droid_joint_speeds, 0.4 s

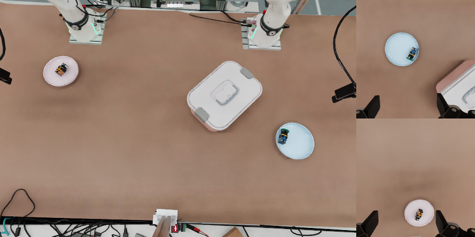R joints 7 1 -10 -94 -3 89 1, 537 -565 418, -11 -4 -99, -6 -100 5, 89. L joints 13 6 -7 -89 -2 91 1, 572 575 425, -5 -4 -100, 8 -100 4, 89. Camera 860 33 1052, -31 0 -95, -3 100 1

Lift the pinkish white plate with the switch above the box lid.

[-0.08, -0.40, -0.08, -0.79, 0.00, 0.44, -0.15, 0.61, 0.00, 0.00, 0.00, 0.00, 0.00, 0.00, 0.00, 0.00]
